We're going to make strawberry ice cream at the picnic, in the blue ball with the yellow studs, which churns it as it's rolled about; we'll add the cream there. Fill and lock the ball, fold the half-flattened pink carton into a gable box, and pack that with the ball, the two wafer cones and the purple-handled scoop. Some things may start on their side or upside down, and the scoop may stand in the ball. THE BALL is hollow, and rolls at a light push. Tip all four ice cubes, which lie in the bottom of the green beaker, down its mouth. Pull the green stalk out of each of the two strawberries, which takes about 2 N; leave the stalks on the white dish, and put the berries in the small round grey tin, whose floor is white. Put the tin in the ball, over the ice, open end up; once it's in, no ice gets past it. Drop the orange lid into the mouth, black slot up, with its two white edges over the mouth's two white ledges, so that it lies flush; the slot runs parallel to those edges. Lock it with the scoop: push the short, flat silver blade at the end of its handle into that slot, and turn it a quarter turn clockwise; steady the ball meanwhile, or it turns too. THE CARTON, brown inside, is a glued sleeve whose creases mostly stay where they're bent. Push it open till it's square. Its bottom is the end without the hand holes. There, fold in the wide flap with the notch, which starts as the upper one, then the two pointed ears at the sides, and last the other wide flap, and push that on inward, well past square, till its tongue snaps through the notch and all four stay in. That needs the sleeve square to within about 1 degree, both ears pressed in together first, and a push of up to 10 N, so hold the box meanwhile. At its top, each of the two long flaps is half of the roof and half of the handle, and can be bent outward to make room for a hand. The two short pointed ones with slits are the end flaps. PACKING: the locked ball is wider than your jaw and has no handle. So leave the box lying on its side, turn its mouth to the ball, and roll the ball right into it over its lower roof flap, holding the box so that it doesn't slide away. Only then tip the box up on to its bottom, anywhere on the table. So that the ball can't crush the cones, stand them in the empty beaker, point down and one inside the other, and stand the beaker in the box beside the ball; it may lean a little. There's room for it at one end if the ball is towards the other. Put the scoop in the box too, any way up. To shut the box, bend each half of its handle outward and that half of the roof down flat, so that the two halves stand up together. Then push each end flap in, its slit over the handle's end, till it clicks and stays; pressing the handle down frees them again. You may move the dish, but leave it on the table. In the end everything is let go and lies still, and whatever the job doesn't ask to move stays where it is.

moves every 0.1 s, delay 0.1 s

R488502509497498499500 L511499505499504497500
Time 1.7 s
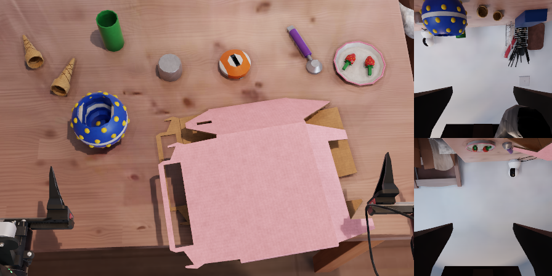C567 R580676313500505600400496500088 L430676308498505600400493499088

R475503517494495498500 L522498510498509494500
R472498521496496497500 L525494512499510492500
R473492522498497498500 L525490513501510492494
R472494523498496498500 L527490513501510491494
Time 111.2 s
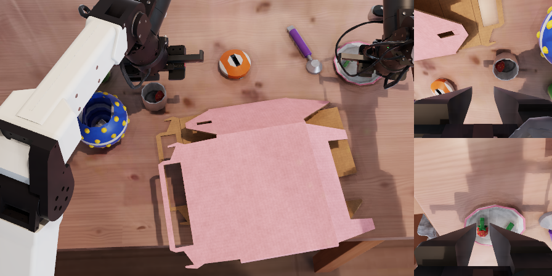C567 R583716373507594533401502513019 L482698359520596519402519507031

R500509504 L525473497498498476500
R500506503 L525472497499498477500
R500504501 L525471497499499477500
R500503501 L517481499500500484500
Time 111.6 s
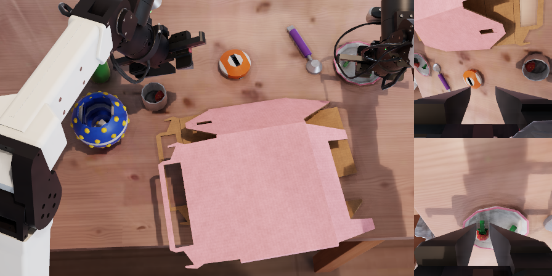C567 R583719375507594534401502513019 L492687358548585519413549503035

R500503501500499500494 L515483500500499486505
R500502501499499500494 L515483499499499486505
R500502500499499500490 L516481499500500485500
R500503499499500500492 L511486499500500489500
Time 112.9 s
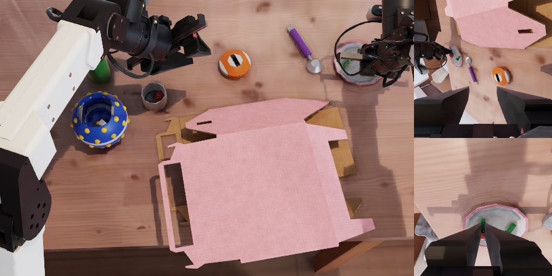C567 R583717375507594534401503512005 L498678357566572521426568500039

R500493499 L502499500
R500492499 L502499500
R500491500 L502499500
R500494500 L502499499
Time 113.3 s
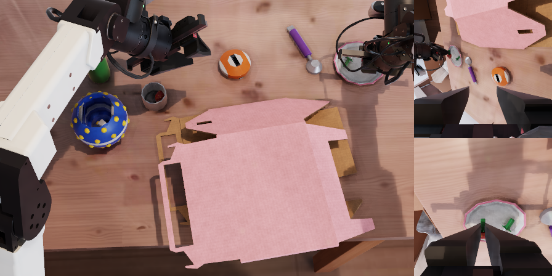C567 R583714375507594534401503512005 L498678357566572521426568500039

R500497500 L502499499
L502500499
L502500500
L502499500
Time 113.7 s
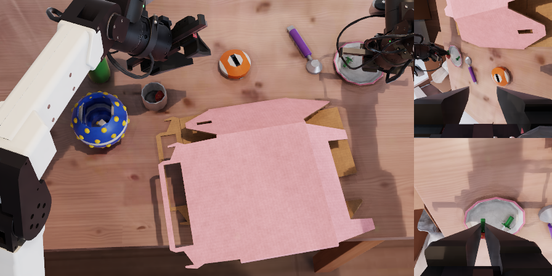C567 R583714375507594534401503512005 L498678357566572521426568500039

L502499500
L502500500
L502500499
L502500499
L502499500
L502499500
L502499500
L502500500
L502500500
L502500499
L502499500
L502500500
L502499499
L502500499
L502500499
hold
hold
L502500499
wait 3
R485495497503497501500
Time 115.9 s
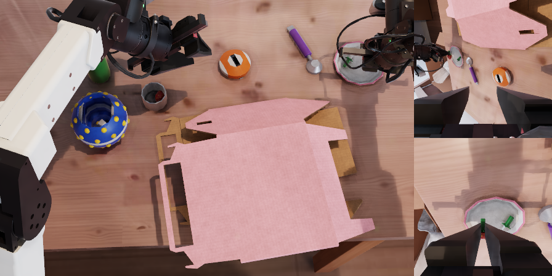C567 R583713375507594534401503512005 L499678357567571521427568500039

R471490494505493501500
R464488495507491501500
R464488496508491502500
R466488495508492502500
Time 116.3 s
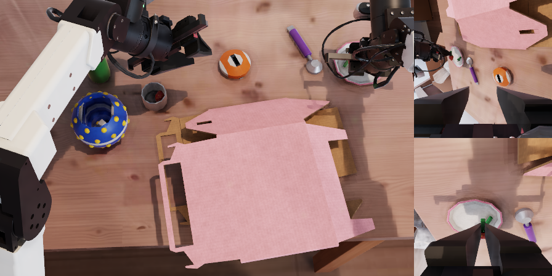C567 R573710372503592539400501504005 L499678357567571521427568501039

R466488496508492502500
R465488496508491502500
R464488495508491501500
R466488495508492501500
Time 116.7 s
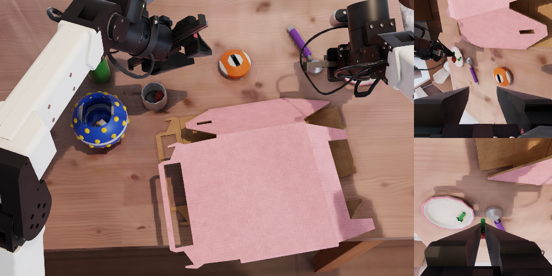C567 R561706369496588547400499494005 L499678357567571520427568501039

R465487495508492501500
R465487495508492502500
R466488496508492502500
R466488496508492502500
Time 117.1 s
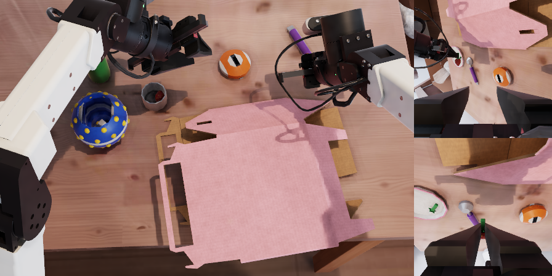C567 R547701366488584553402498482005 L499678357567571520427568501039

R465487495508492502500
R466487495508492501500
R466486495508492501500
R466487495508492501500
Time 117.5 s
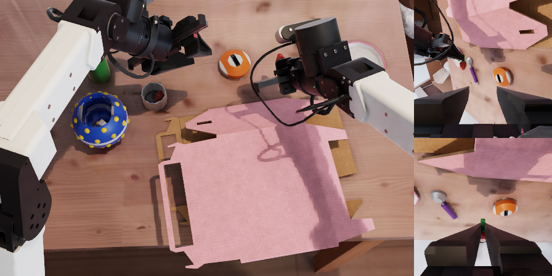C567 R535697363481579558404497472005 L499678357567571520427568501039

R467487495508492501500
R467487495508492501500
R467487495508492501500
R469487495508493501500
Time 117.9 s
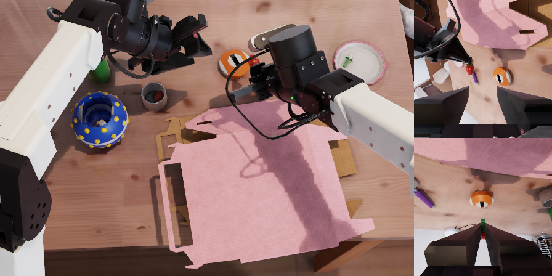C567 R521693359472573562408498460005 L499678357567571520427568501039

R480491498506496501500
R485492499505497501500
R486493499505497500500
R484493498505496500500
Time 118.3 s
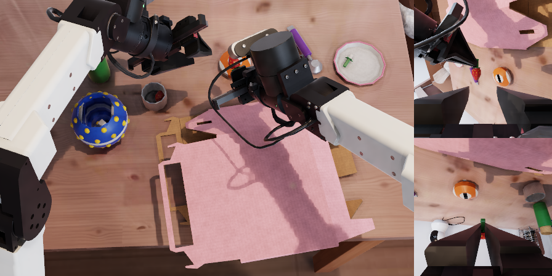C567 R513690358467569564411499455005 L499678357567571520427568501039

R487493499504497500500
R490494501503498501500
R492495501503498501500
R492497501503498500500
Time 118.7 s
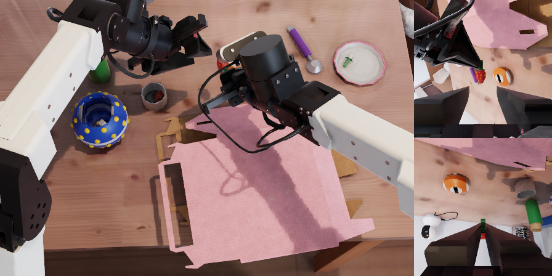C567 R508688356463567565413500451005 L499678357567571520427568501039

R491497500503498500500
R491497500503498500500
R493498501
R496499502
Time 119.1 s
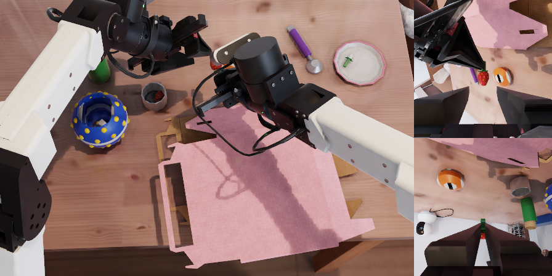C567 R505687355461565565414501448005 L499678357567571520427568501039

R498500502
R500500503
R499500502
R500500502
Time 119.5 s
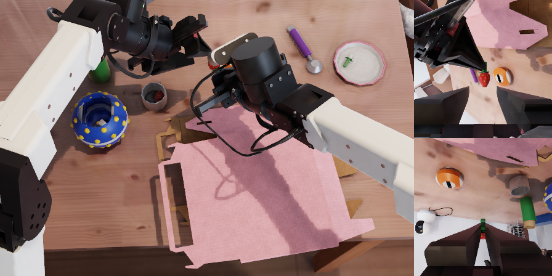C567 R505686355461565566414501448005 L499678357567571520427568501039

hold
hold
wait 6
L506508502
L511515505
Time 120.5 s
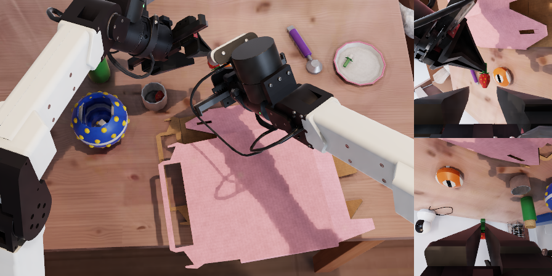C567 R504686356461564566414502448005 L499678357567571520427568501039

L513517505
L511514506
L507509505
L505506504
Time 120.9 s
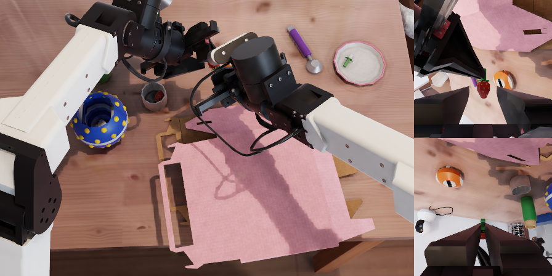C567 R505686356461564566414502448005 L503683358568571519427569502039

L501502503501499500494
L500501502500499500494
L499500502500499500488
L499500502500499500488
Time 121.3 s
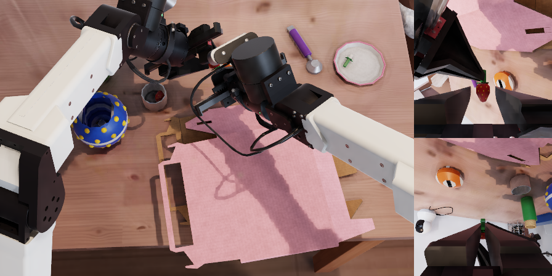C567 R505686356461564566414502448005 L505685359568571520427569502033

L499500502500499500488
L499500502500499500488
L499500501500499500488
L499499501500499500490
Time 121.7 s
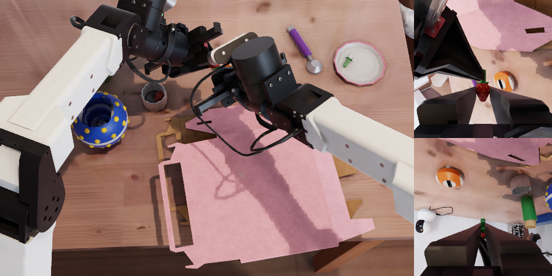C567 R505686356461564566414502448005 L505685359568571520427569502018

L499500501500499500494
L498499501500499500494
R501504497498500499500 L497497505501499500494
R502508494496500498500 L495494508503498501504
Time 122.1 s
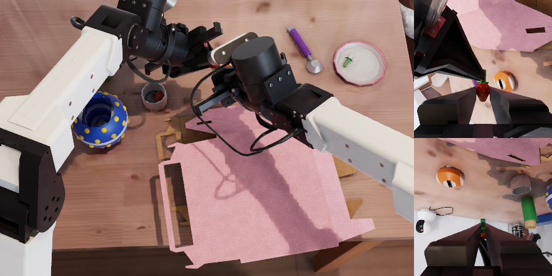C567 R505686356462564566414502448005 L505685359568571520428569502018

R504512491495499497500 L493492511504497501500
R505517488493499496500 L492491514505497500500
R506519487492499495500 L492490515506497500500
R504513490494500497500 L495492510504498500500
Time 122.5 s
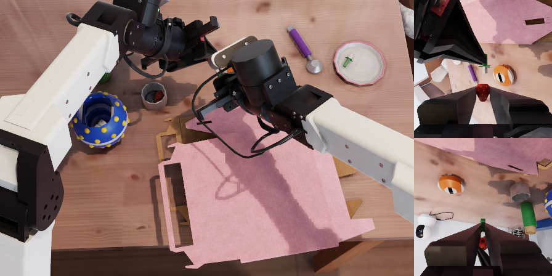C567 R506690354464568563415502448005 L503684363567570524427569502018

R502509492496500498500 L496494507503499500500
R502509493496499498500 L496494507503499500500
R502508493496499498500 L495495508503498500500
R502509493496499498500 L496494508504498501500
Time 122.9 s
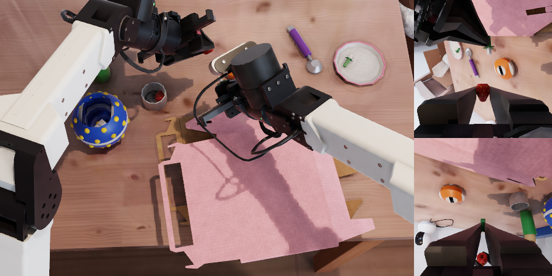C567 R507692352465571561415503448005 L502682365567569527428569503018

R502508494496500498500 L496495507503498501500
R501506495497500499500 L497496504
R500503496 L498497503
R499501497 L498498502
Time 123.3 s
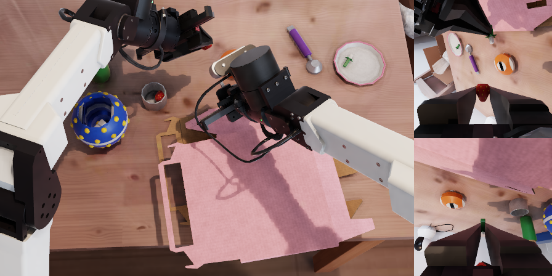C567 R508694351467574558415503448005 L501681366567569529427569504018

R499501498 L498498502
R499501498 L498499502
R499501498 L498498502
R499501498 L498499502
R499501498 L498499501
R500501498 L498498501
L498498502
L498498502
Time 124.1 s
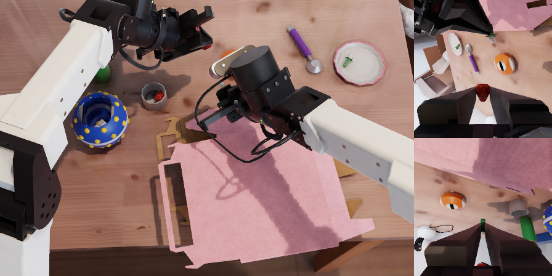C567 R508695350467575558415503448005 L501681366567569529427569504018

L498498502
L498499501
L498498501
L498499501
L498498502
L498498502
L498498501
L498499501
L498499501
L498499501
L498499501
L498499501
L498499501
L498499501
L498498501
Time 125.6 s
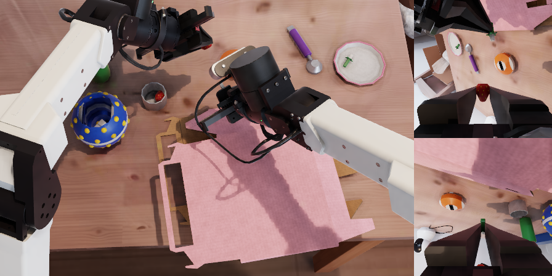C567 R508695350467575558415503448005 L501681366566569529427568504018

L499498501
L499498501
L499498501
L500498500
R514503505498503500500 L494503499500499504500
R528506510496507499500 L489509498499498509500
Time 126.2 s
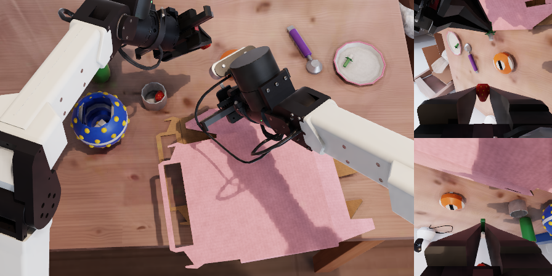C567 R508695350467575557415503448005 L500681367566569530427568503018

R537508513495510499500 L485514496497498512500
R526506509497507499500 L490509496498499509500
R524506508497506499500 L490512495498499509500
R530506510496508499500 L488515495497498511500
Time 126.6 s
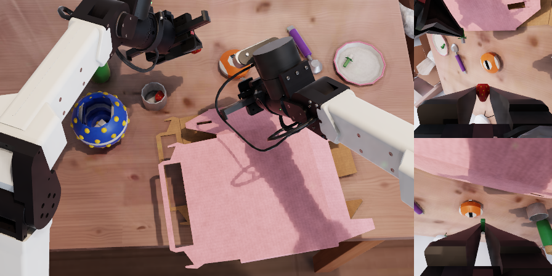C567 R519697354473578556410501456005 L496684366557577530420559500018

R538508513495510499500 L485517495497498513500
R526506510496507499500 L490512496497499509500
R524507509496506499500 L490512496497499509500
R529509510495507499500 L488514495497498511500
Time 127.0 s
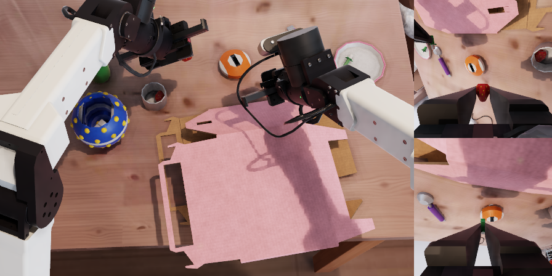C567 R529699358479581555406500465005 L492688365546584529413549497018

R538511513494509498500 L485517494497498513500
R526508509496507498500 L489513496498499509500
R524508507496506499500 L489513496497499509500
R529509509495507499500 L487515495497498511500
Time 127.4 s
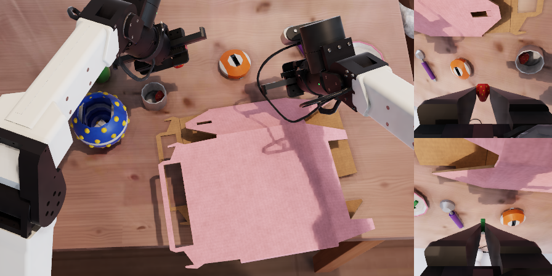C567 R540701362485584552404499473005 L488692363535589528408538494018

R539511513494510498500 L485517494496497514500
R526509508496507498500 L490511495497498510500
R525508507496506498500 L489512495497498510500
R530509510495507499500 L486513495497498511500
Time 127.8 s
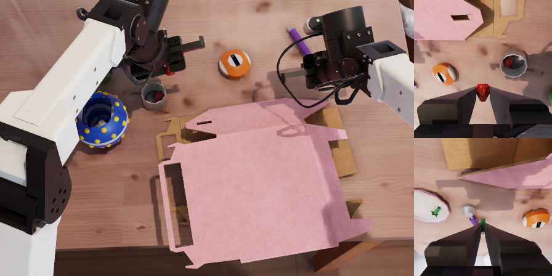C567 R550704366491587549401499483005 L484697362523594526404526490018

R539511512494510499500 L484516494497497513500
R527509507495507499500 L489512495497498509500
R524509506495506499500 L489512495497498509500
R529509509495507498500 L487514495497497510500
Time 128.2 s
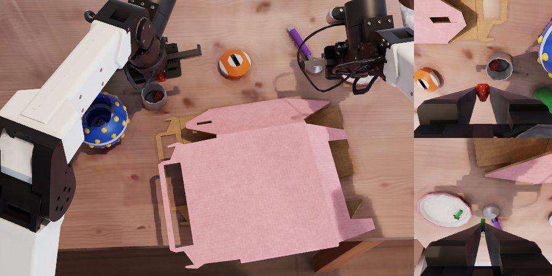C567 R561706371496589545400499493005 L479701361511597524402514488018

R538512511494509498500 L485516494497497513500
R528509506495507498500 L489512495497498509500
R526510506495507498500 L492512495497498507500
R529511508494508499500 L492514496498498506500
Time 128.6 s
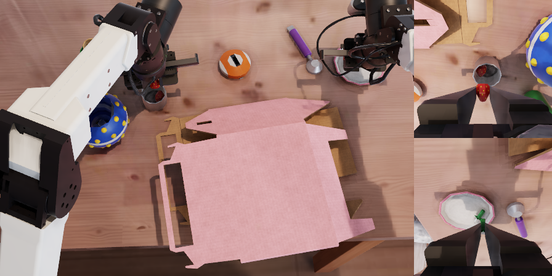C567 R572708374501591541400500501005 L476705360500598521401503486018

R536513509494509499500 L492516496498498506500
R529521505494507498500 L495521497498499504500
R518527502496504498500 L498523499
R506526500497502499500 L499516499500499502514
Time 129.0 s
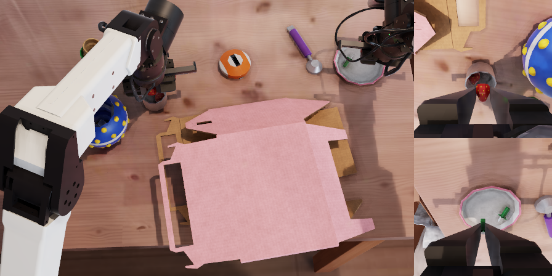C567 R582713378505593536401502511005 L474712359495598519401498484018

R505519501 L499507500500499501508
R504511502500501499515 L499493500
R504507501500500499515 L498485499
R503505500500500499510 L498485498
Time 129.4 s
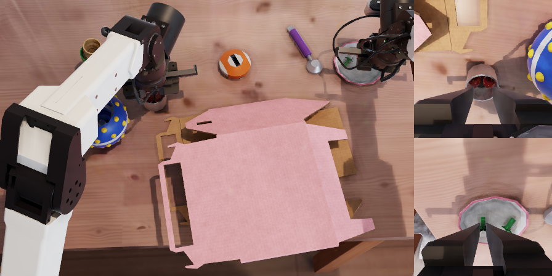C567 R583718378506594534401502512013 L474713359494598520401498484027

R503499499 L498491497
R503495499 L498496497
R503492499 L498498497
R503493500 L498499498
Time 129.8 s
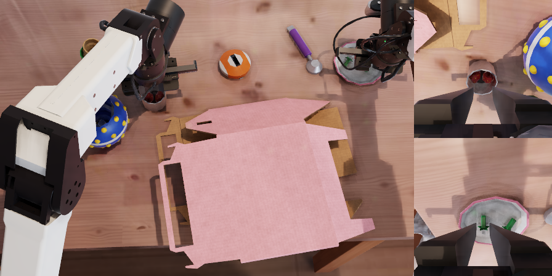C567 R583718378506594534401502512019 L474710359494598519401497484027

R503494500 L498499498
R503494499 L498499498
R502493499 L498499498
R502492499 L498499498
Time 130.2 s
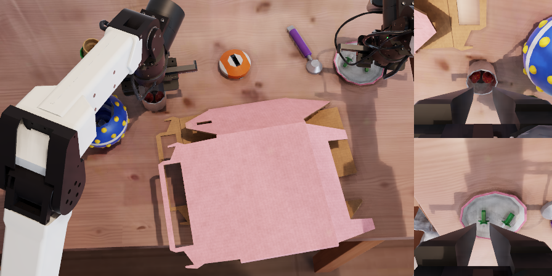C567 R583715378506594535401502512019 L474710359494598519401497484027

R502495499 L498498498
R502498499 L498498498
R502500500 L498499498
R502500500 L498499498
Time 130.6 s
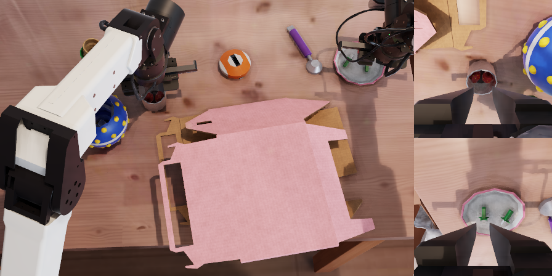C567 R583713378506594535401502512019 L474710359494598519401497484027

R502500500 L498499498
R502501499 L498499498
R502501500 L498499499
R502501500 L499499499
L499499499
R502501499 L499500499
R502501499 L499500498
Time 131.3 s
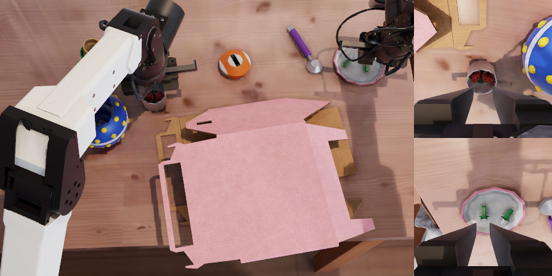C567 R583713378506594535401502512019 L474710359494598519401497484027

R502501500 L498500498
R502501500 L498500498
R502501500
R502502499
R502501499
R501501499
R501501499
R501502499
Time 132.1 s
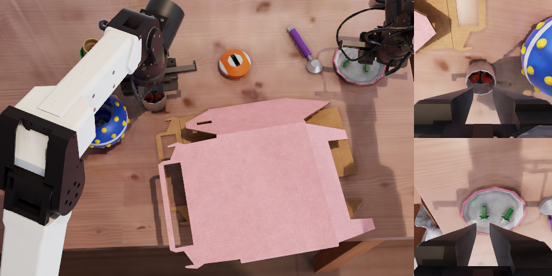C567 R583713379506594535401502512019 L473710359494598519401497484027

R501502499
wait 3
R488495504500502503508 L501499501498507500506
R476489507500503506508 L501498501497512501506
R472490507500502506505 L501500500496513500500
R474495503498502506509 L502503498495512500507
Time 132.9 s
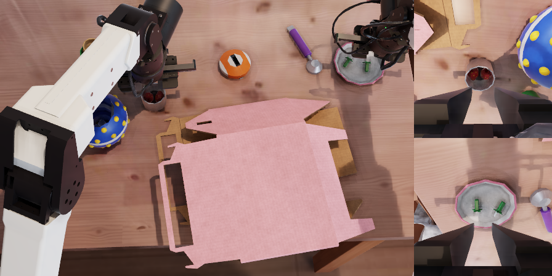C567 R579709381505593536401500514026 L473708359494598518400496491031

R480497502498503505508 L502503498496511500507
R482497502499502505500 L503502498497510500500
R483497502499502505500 L503502499497508499500
R486498502499501504500 L503502499497507499500
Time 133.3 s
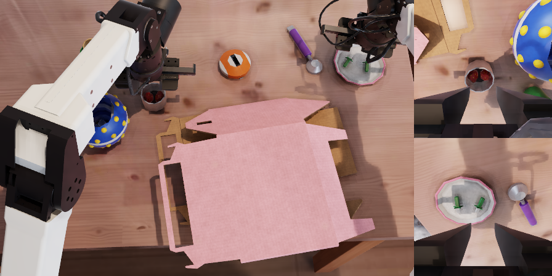C567 R572707382501594535401495516034 L473708359495599516400495502038

R489499501499501503500 L502503499497506499500
R492501500 L502504499498504499500
R495502499498523510500 L502503499496510499507
R497503499497544518500 L503501499494516500507
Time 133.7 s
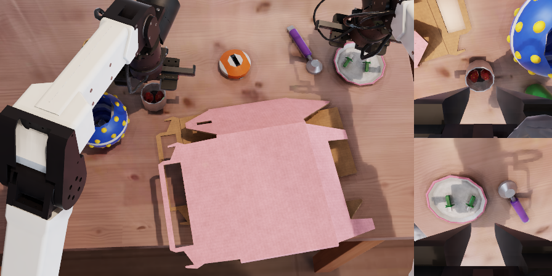C567 R569706382499594535403491521034 L473707359497599514401496510039

R498503499496558523500 L503500498493521500511
R498503500496562524500 L503501497493522500508
R499503499496563524500 L502501497492522500511
R499503499496563524500 L502501497492522500507
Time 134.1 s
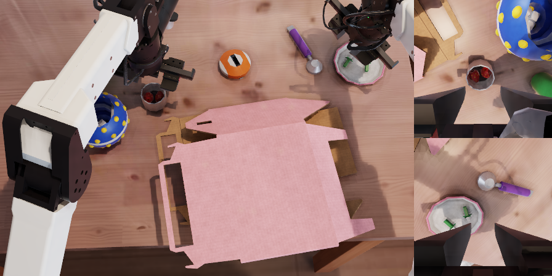C567 R568706382498594533433474570034 L474706359499600509404496529050

R500503499496563523500 L502501496492522500511
R500502500497563523500 L503501496492522499508
R500502499498541515500 L502502495494515499505
R501502499498519507500 L501504494495507499500
